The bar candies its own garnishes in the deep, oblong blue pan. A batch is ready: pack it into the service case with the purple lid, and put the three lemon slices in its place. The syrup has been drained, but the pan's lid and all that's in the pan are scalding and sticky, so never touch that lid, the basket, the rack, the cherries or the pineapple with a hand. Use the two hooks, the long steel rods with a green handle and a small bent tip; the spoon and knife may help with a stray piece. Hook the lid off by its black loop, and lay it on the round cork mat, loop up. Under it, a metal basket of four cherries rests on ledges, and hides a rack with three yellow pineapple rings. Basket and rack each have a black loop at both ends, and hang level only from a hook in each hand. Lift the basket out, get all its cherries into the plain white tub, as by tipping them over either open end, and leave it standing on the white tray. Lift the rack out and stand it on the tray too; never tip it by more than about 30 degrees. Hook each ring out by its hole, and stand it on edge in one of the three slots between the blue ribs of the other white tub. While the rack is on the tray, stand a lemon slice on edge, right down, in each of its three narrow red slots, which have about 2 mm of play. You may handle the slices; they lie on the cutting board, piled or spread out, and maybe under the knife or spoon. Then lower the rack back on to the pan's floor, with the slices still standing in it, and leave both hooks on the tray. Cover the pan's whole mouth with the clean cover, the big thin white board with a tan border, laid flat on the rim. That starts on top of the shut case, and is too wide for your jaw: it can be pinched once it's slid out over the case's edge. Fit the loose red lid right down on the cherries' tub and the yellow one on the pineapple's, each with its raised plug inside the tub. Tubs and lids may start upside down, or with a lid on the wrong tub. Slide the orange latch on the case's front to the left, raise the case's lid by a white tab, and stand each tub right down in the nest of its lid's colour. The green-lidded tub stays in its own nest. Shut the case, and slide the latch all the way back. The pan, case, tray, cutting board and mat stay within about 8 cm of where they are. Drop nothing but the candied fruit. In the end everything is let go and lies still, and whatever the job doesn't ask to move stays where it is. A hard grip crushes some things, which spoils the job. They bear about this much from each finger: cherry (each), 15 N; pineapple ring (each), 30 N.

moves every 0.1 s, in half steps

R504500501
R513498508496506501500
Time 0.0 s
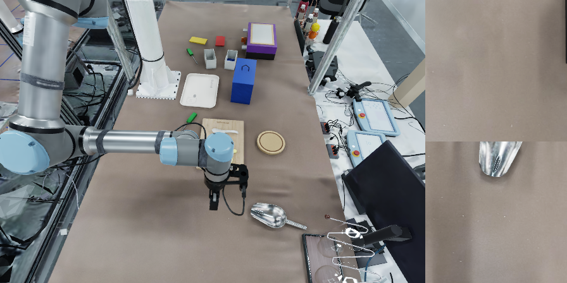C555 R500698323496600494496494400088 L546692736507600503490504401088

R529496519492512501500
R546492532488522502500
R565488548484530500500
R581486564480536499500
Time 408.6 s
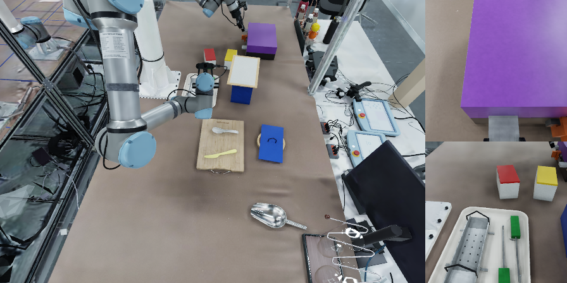C555 R489707484498571571600500502045 L562733680550587494488500401035

L518372498497500476490
L530348498496500470490
L548338496496500468490
L566334494496500466490
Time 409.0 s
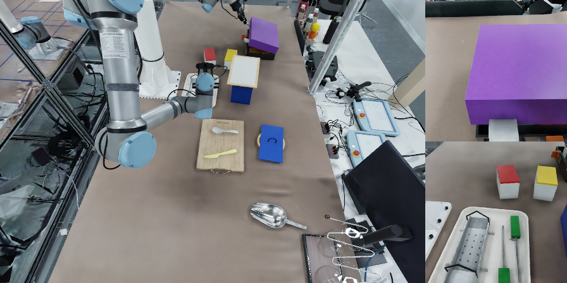C555 R489707484498571571600500502045 L565716679559581493488500401035

L580342494496500466490
L592350492496500466490
L590372493496500470490
L586392491497500474490
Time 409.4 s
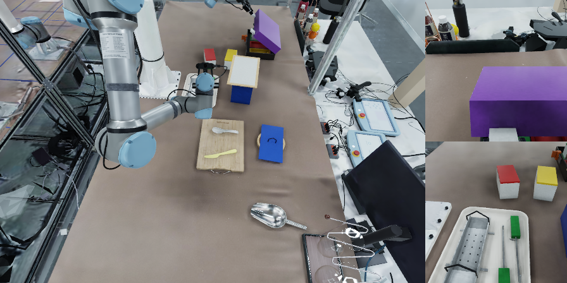C555 R489707484498571571600500502045 L574700678568573491488500401035

L582410492497500476490
L578424492497500480490
L578434492498500486490
L578440492501500494490
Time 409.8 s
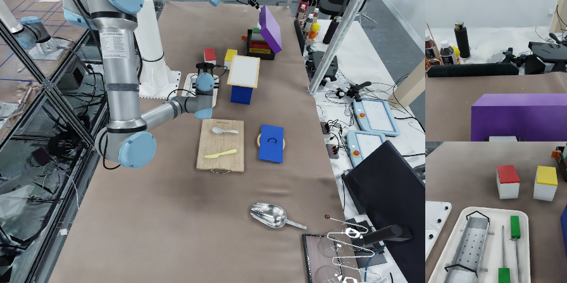C555 R489707484498571571600500502045 L585689677575566490488499401035

L570452493502500502490
L562462494503500510490
L554468495502500514490
L546474496502500516490
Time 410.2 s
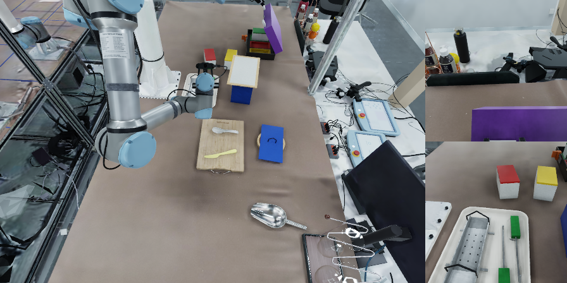C555 R489707484498571571600500502045 L592684676574567491487500401035

L544478498502500518490
L542480499503498520490
L542482499503498520490
L540484499503498520490
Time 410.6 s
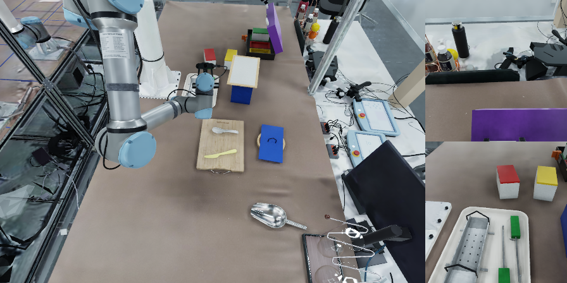C555 R489707484498571571600500502045 L597681675568572491487500401035

L542484499503500520490
L542486499503500522490
L544486498503500522490
L542488499503500522490
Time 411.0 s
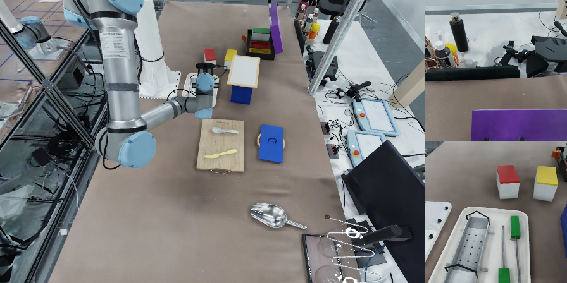C555 R489707484498571571600500502045 L603679675561579492487500401035

L542488499503500522490
L542490499503500522490
L544490498503498522490
L542492499503498522490
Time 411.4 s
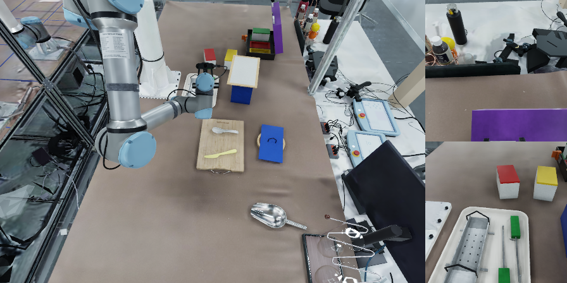C555 R489707484498571571600500502045 L607677674555583493487500401035

L544492498503498522490
L544494498503498522490
L544494498503500522490
L544496498503500520490
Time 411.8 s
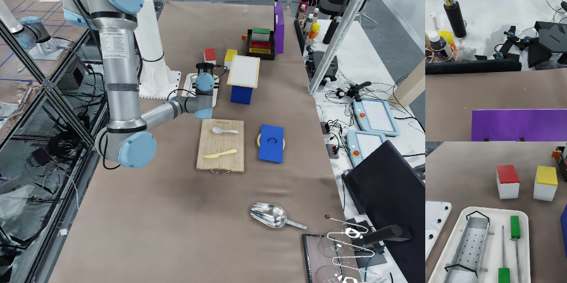C555 R489707484498571571600500502045 L613676673546588494488500401035

L544498498503500520490
L544498498503500522490
L544500498503500522490
L542500499503500522490
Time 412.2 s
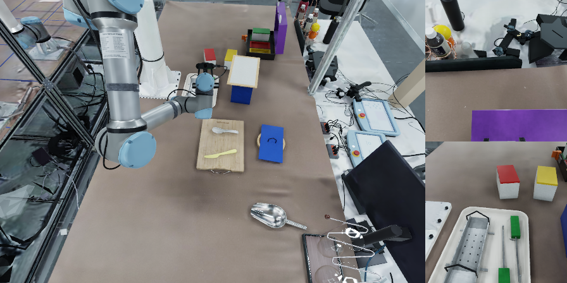C555 R489707484498571571600500502045 L619676673539592495487500401035

L532502500502498516490
L530502500502498516490
L528504500502498514490
L528504500502498514490
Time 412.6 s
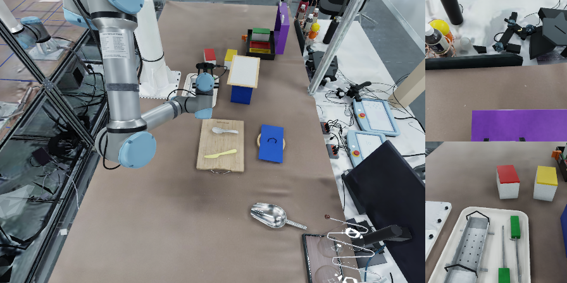C555 R489707484498571571600500502045 L623675672533594496488500401035

L526504501502500514490
L526504501502500514490
L524504501502500514490
L520504501502500512490
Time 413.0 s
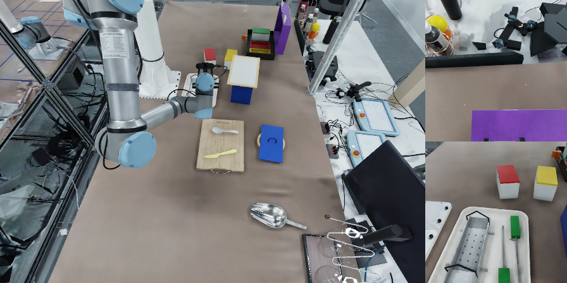C555 R489707484498571571600500502045 L626676672528596496488500401035

L518504502501500510490
L516504502501498508490
L514504502501498508490
L514504502501498508490
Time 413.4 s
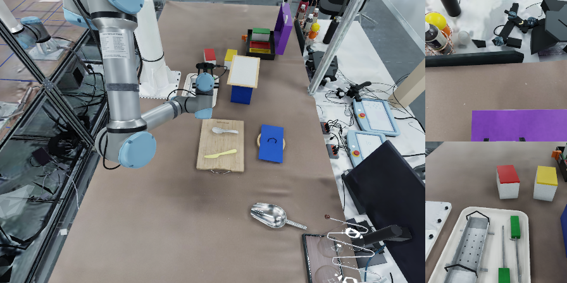C555 R489707484498571571600500502045 L628676671524597497488500401035

L512504502501498508490
L510504503501500508490
L510504503501500506490
L508504503
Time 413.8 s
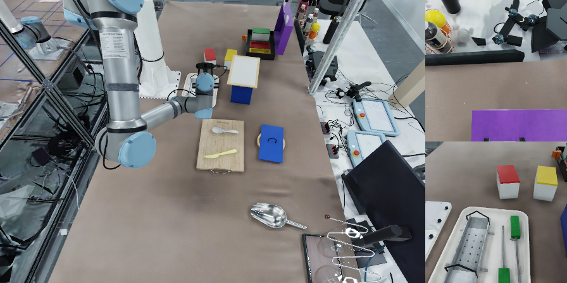C555 R489707484498571571600500502045 L630676671521598497488500401035

L508504503501500504490
L508504503
L508504503501500504490
L506504503501500506490
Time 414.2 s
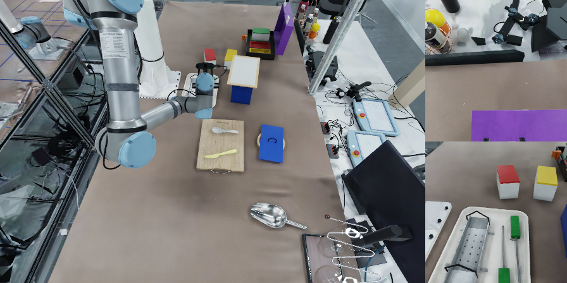C555 R489707484498571571600500502045 L631676671520598497487500401035

L506504503
L506504503
L506504503502498504490
L506504503502498504490
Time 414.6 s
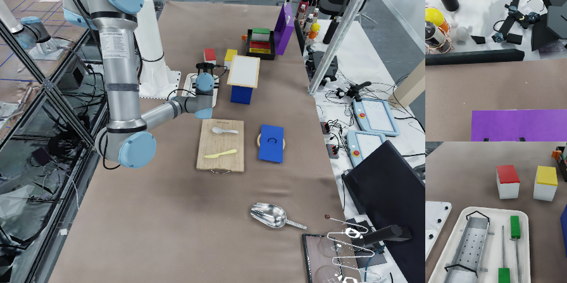C555 R489707484498571571600500502045 L632676671518598497487500401035

L506504503
L506504503501498504490
L504504503
L504504503
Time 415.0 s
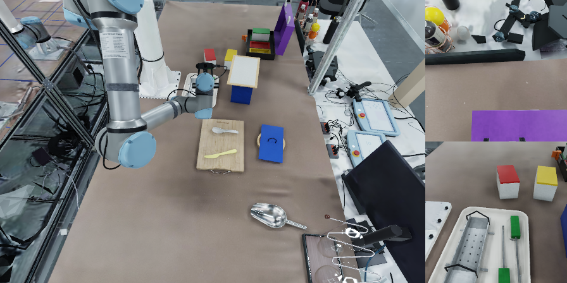C555 R489707484498571571600500502045 L632676671517598498488500401035

L502504504
L501504504
L499504504
L499502504
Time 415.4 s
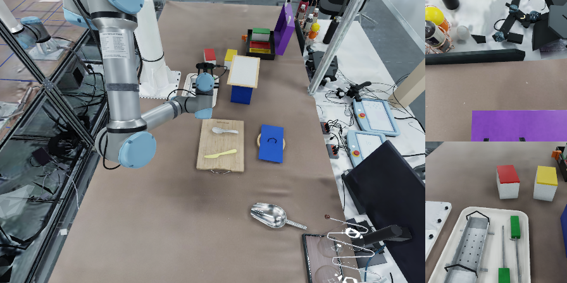C555 R489707484498571571600500502045 L633676671517599498488500401035

L499502504
L499502504
L499502504500500502519
L499502504500500502519
L499504504500500502519
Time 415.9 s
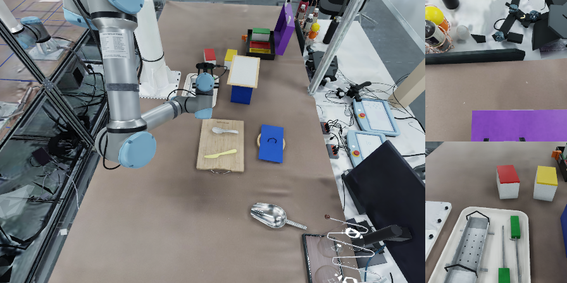C555 R489707484498571571600500502045 L633676671517599498488500401036

L499504504500500502519
L499502504500500500517
hold
hold
